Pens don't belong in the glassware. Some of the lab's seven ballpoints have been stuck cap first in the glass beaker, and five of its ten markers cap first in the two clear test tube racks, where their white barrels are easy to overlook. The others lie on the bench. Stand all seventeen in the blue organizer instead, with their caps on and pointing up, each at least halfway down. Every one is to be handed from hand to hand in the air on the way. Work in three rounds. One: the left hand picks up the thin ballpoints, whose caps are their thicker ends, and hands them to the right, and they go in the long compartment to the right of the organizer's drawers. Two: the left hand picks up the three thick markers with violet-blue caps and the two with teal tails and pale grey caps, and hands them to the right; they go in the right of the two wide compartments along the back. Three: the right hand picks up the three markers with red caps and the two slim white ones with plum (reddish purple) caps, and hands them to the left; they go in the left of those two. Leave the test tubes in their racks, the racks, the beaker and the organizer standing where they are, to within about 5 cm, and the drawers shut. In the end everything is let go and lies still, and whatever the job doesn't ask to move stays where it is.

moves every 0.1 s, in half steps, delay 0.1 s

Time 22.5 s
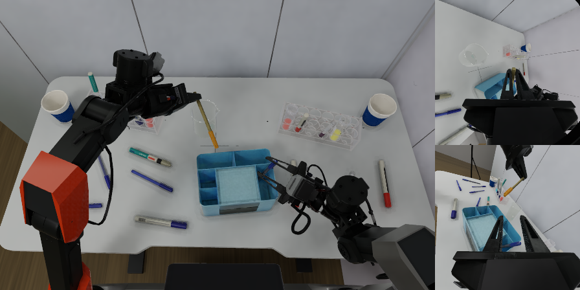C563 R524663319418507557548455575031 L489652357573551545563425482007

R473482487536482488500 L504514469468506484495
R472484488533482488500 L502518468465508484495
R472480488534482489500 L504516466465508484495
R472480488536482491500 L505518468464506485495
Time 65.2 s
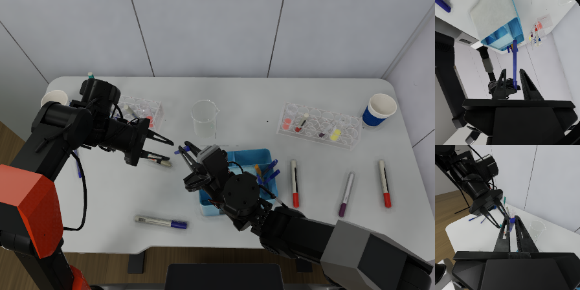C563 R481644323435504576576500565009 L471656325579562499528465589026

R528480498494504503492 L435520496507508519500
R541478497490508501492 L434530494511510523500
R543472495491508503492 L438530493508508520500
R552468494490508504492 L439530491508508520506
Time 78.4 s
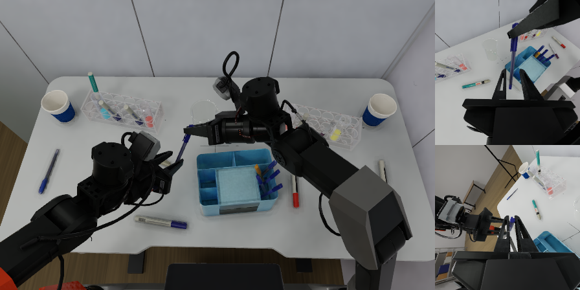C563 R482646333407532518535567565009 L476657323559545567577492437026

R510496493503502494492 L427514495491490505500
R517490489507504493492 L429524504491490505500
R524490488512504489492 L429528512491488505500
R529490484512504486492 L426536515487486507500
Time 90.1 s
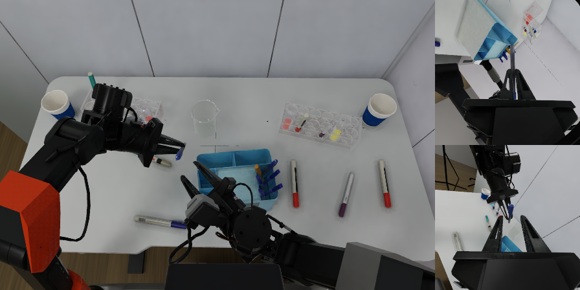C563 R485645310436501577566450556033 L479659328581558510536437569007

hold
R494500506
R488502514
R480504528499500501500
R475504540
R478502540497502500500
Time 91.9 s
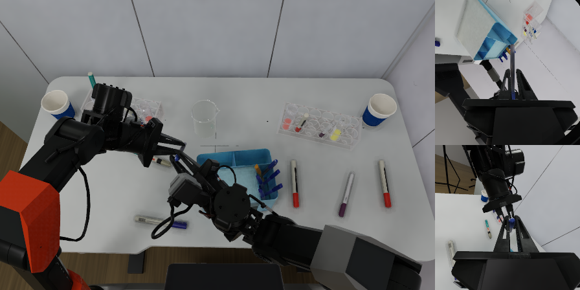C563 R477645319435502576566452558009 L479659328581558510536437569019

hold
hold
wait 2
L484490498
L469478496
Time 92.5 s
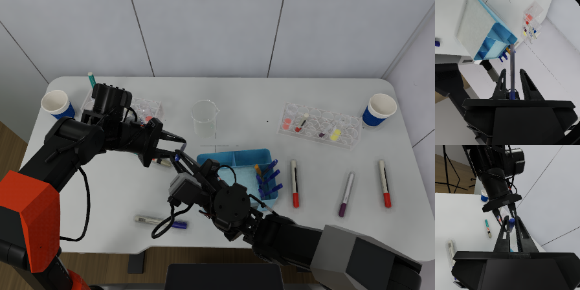C563 R477645319435502576566452558009 L479659328581558509537437569027

R504500502499502501491 L453482509512502510500
R510498504496504504491 L444490520525504520500
R524496508493510507491 L451504527528502526500
R538492511488516508491 L460514530528502526500
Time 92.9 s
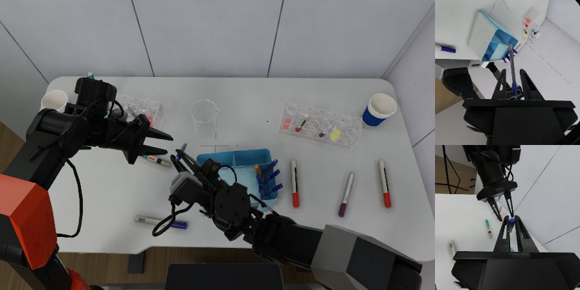C563 R478645319436503577568455558009 L471656329576563514545433559027

R548490510484520512491 L467518526529504525511
R556488510481522515491 L467520526529504525511
R562488507481522515491 L467520526528504526506
R564488506481522515491 L467520526528504526500
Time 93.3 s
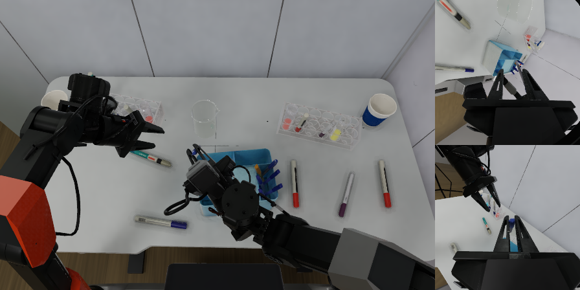C563 R487644322447508584579469553009 L464659335565572526559431543037

R562488501480522514491 L467520526531504526500
R562490499481524512491 L467520523529504525500
R560486496483524514491 L468520522529504525500
R560486493481522515491 L467520523528504526500
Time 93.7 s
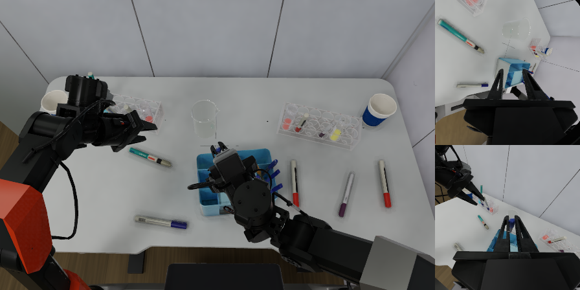C563 R500643322460516590589484542009 L458663341552575541573436525038

R561486492481522515491 L467522523528504526500
R562486490481524515491 L467522523529504525500
R560488487481524515491 L466522522529504525500
R560490487481522515491 L466522522528504526500
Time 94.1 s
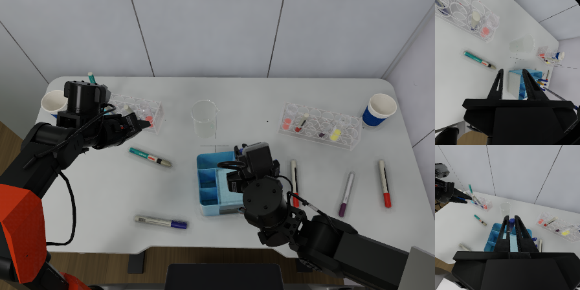C563 R512643320473527593596500528009 L452666347541573555584446508038

R560490487481522515491 L466522522528504526500
R561490486483524514491 L468522522528504526500
R560492484483522514491 L467524520529502525500
R560496484481522515491 L467524520529502525500
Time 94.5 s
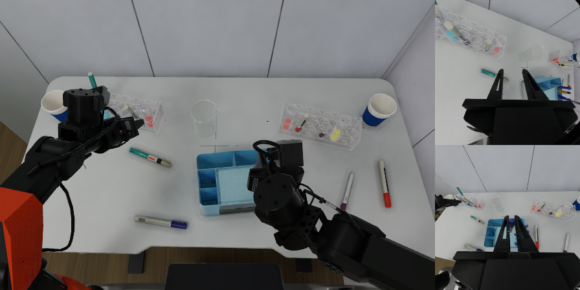C563 R523642317485538591599513510009 L446669352530565570593463495038

R560508487481524515491 L466526519528504526500
R553518489483522514491 L467524520526504525500
R531514492488512508491 L476518509514500514500
R518518496493508504491 L480516508511500512500
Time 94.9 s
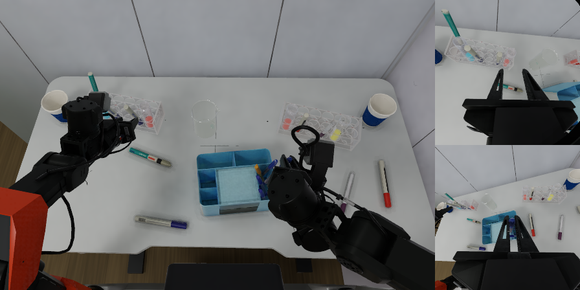C563 R533644315494548588597523494009 L442672357523555580597479486038

R513524499493508504491 L481512509512502513500
R513530499491506503491 L480514508511500512500
R510526499494504503491 L484514507508498509500
R509520497496504501491 L486514505505500509500
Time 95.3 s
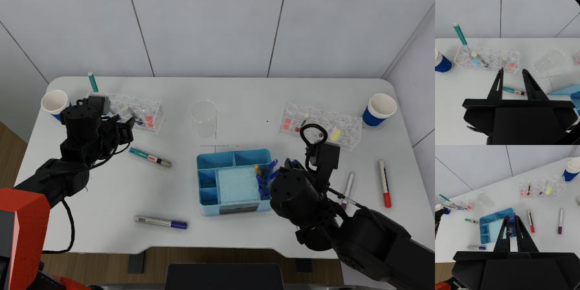C563 R536649314497553585596526487009 L438673359520548586598489483038

R504512499 L489514503503500506500
R503510500 L489510503504498504500
R503516500 L490512504507500507500
R501516499 L489512505505500509500
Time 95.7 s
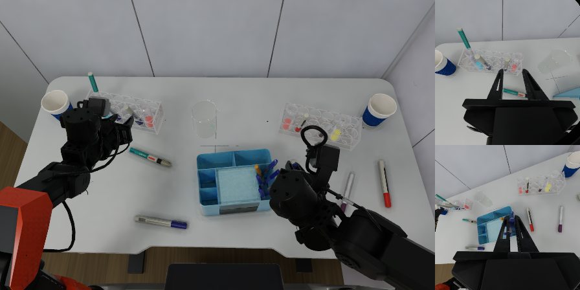C563 R537652314498554584595526485009 L437674360519544588598494482038

R501514499 L487514504504500507500
R501508499 L489510503
L492510500
L496508498
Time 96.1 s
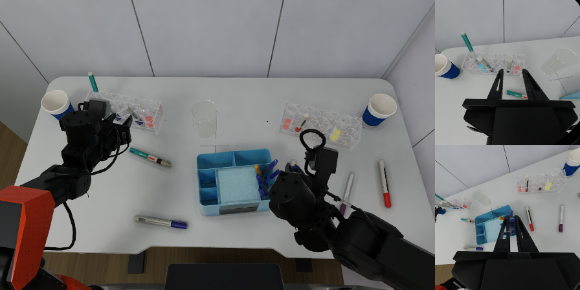C563 R537654314498554584595526485009 L436675361518541589598498481038

L496506498
L496506498
L496506498
L496504498
L499504499
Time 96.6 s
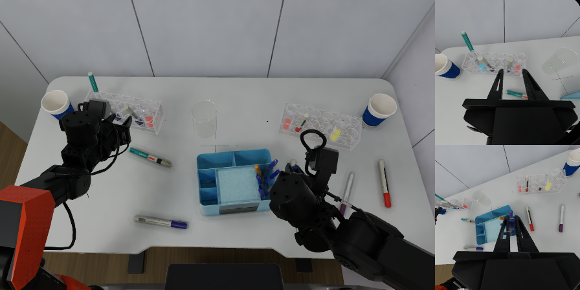C563 R538654314498554584595526485009 L436675361518542589598498481038

hold
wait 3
R499508501501498501491
R498518504504492502491
R497544500506482500491
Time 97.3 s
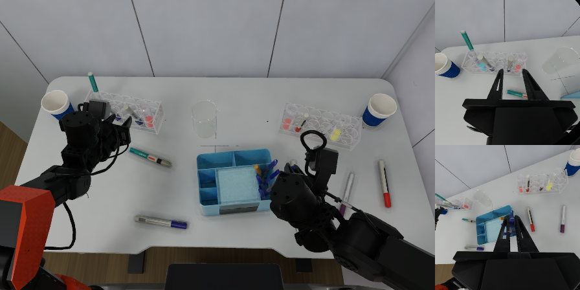C563 R537655314496553585595528487009 L435676361518542589598498481038

R499562496507476502491
R502574490508472500491
R502578487508472500491
R503574489507476499491
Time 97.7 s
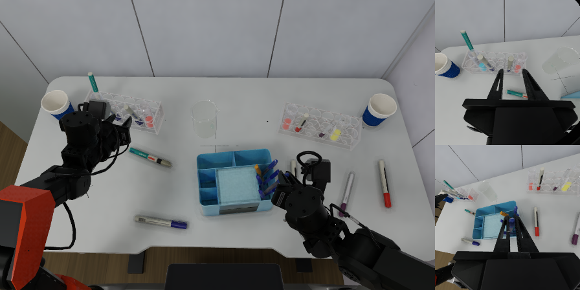C563 R535665314479547586595529508009 L435676361518542589598498481038

R503572489504480499491
R503560492501490499491
R503556492
R500540494 L500502508
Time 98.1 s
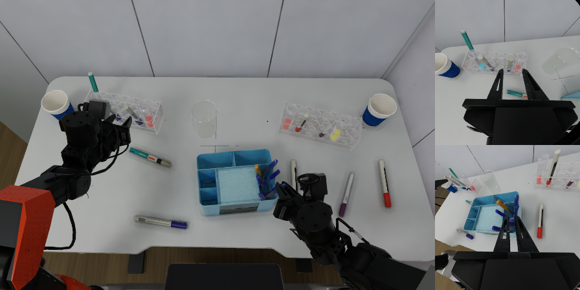C563 R535677312469543585593530520009 L435676361518542589598498481038

R499532496 L500506517
R500526494 L501514533
R500524494494498494491 L502516545
R502524493494498494514 L503518544
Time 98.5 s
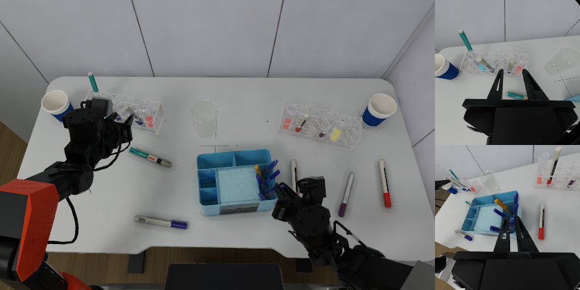C563 R535678313469540586593531520009 L436678365517543589598498481038

R502524493493498496514 L505514540
R502524493492498494511 L504508530
R503524494493500493500 L504502521
R503522494493500493500 L501498510501500501462
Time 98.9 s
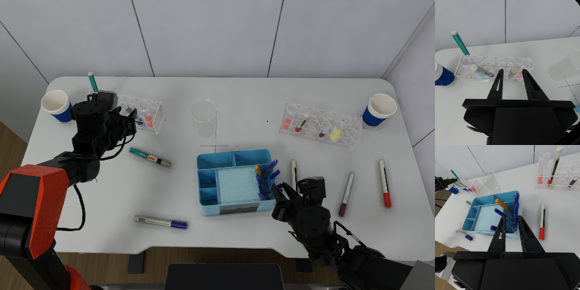C563 R534678312468540586593531520021 L436682371517543589598498482038

R503522494494500494500 L501496504501500501462
R503522494493498496500 L500494503503500500478
R503522494493498496500 L500494503501500499488
R503522494493498496500 L501496501500500500488
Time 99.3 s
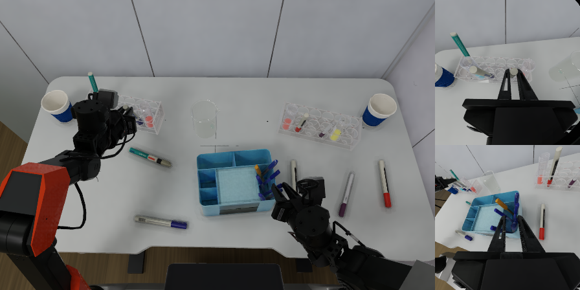C563 R534678312468540586593531520022 L436682372517543589598499482013

R503522494494500494500 L501496501500500500488
R507506485493500496500 L500496503
R509492475492498494500
R506472475484498507500
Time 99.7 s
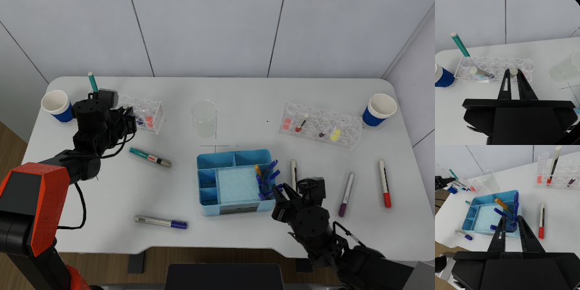C563 R535679311469542585594530519022 L436681372517543589598499482013

R498446486482500525500
R487422510488504536500 L500482500
R487432521485504536500 L500466500
R487448527484504532514 L500440500
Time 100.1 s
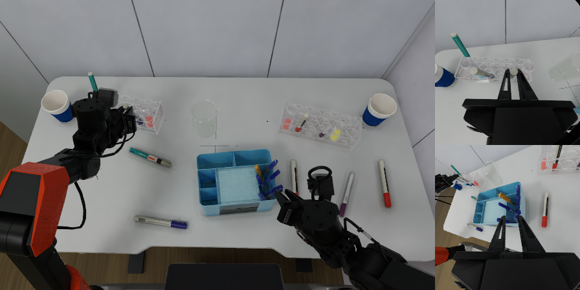C563 R534674307462552576589544514022 L436680372517544588598499482013

R489452529485506531514 L500420500
R492462524491504522508 L500432500
R492464524492504521500 L500430500
R490466521491504522500 L500432497
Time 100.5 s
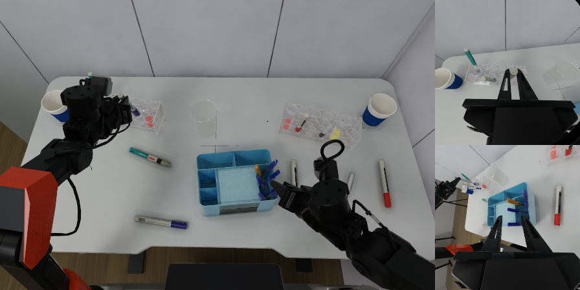C563 R532669311454555570580560506035 L437668372517543589598499482013

R488464525490504524500 L500418500
R488464525490504524500 L504412490509504492490
R489464529490504524500 L509416483512510486490
R489466527490502521500 L506428478512510486490
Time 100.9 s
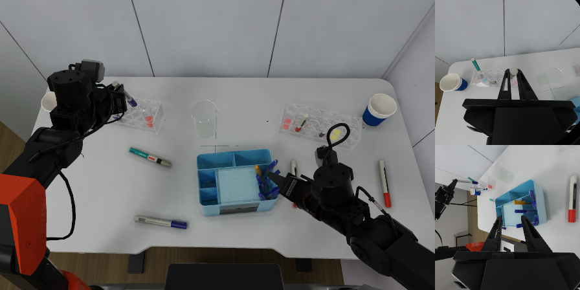C563 R530665313446556564570571497035 L438654371520541589598497479013

R491466528488504522500 L511436468513510485490
R489464527488504525500 L518442455513512482490
R489466527491504522500 L518448450512512483490
R491466528492504521500 L520456445512514483490
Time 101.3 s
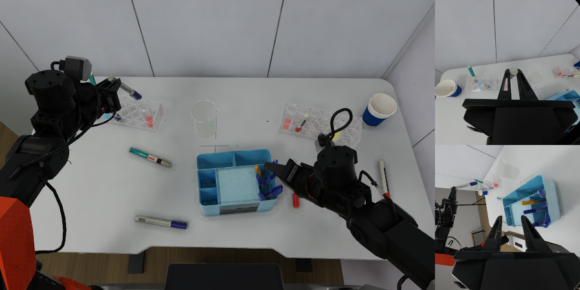C563 R527662317439555557559580487035 L441642364532530590595488471013

R489466527490502524500 L523462443512514480490
R491468525490504521500 L521466444512512483490
R492468527490504521500 L531468443512514483490
R489464527490502524500 L540470440512516480490
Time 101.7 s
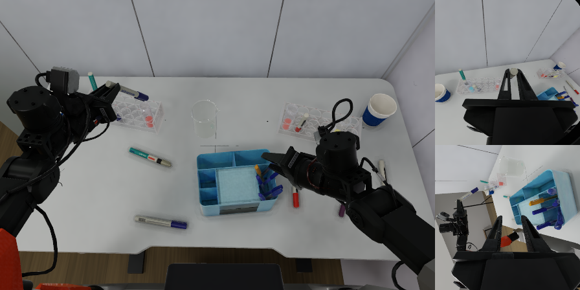C563 R525659320432552552547585476035 L445633354542518589590479461013

R491466528491504522500 L542476443512516483490
R489468527490504521500 L549482447512514483490
R488466525491502522500 L558486450512516483490
R491468525492502521500 L559490455510516485490
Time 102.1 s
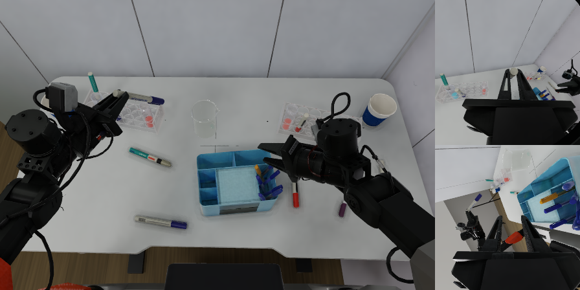C563 R522656323425548546534587465035 L454628344552503585582472450013

R492468527491502522500 L562494460509514483490
R489466527490502524500 L569498465510516482490
R489466527491504520500 L570504469510516485490
R491466525491504520500 L571510476510516485490
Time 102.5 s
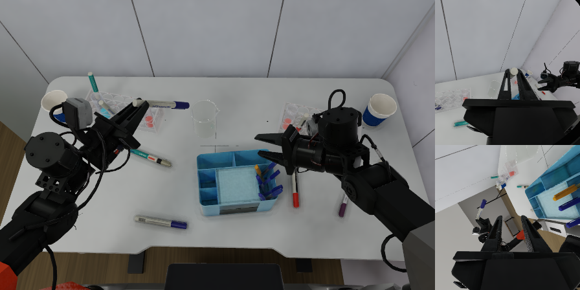C563 R520653327419542541521586454035 L465624337560489579573468440013

R491464525491502522500 L575516481509516483490
R492468524492502521500 L571520485507516485490
R497476517498502513500 L546518490503510492490
R494472520497502517500 L537514495503508494490
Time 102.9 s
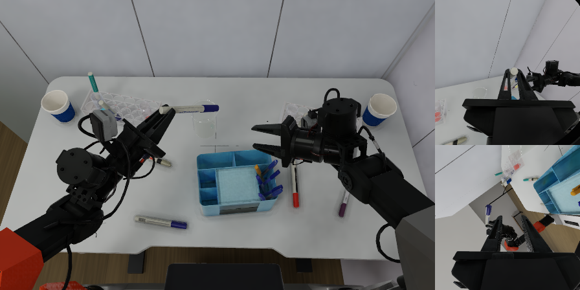C563 R518650330415536538510583444035 L478625334565476572564465431013

R491464522492502521500 L537508492504508493490
R491470522494502520500 L537512495504508493490
R492470521492502518500 L523514498
R494470520494502517500 L509510497
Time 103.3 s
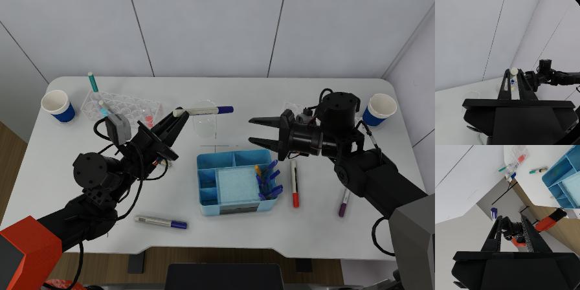C563 R516647333411528535500577436035 L484626333567470568559465427013

R495472518497502514500 L502504496
R495472515498502516500 L500502497
R497474511500502511500
R498478513501502510500
